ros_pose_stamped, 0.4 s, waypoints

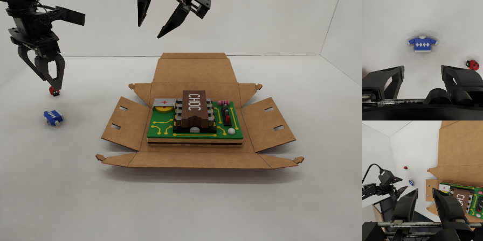R 367 64 209, 21 53 -82, -2 -84 -54, 38. L 336 303 106, 1 0 -100, 68 74 1, 60. Camera -110 -3 320, 80 2 -60, 2 -100 -1
right_pose: {position: {x: 0.3673, y: 0.0637, z: 0.2095}, orientation: {x: -0.954, y: 0.039, z: -0.100, w: 0.281}}
right_gripper: {position: 0.0377}
left_pose: {position: {x: 0.3360, y: 0.3026, z: 0.1059}, orientation: {x: 0.363, y: 0.932, z: 0.003, w: 0.004}}
left_gripper: {position: 0.0599}

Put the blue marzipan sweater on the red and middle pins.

right_pose: {position: {x: 0.3663, y: 0.0643, z: 0.2135}, orientation: {x: -0.953, y: 0.036, z: -0.104, w: 0.282}}
right_gripper: {position: 0.0367}
left_pose: {position: {x: 0.3298, y: 0.3054, z: 0.0156}, orientation: {x: 0.363, y: 0.932, z: 0.001, w: -0.002}}
left_gripper: {position: 0.0606}
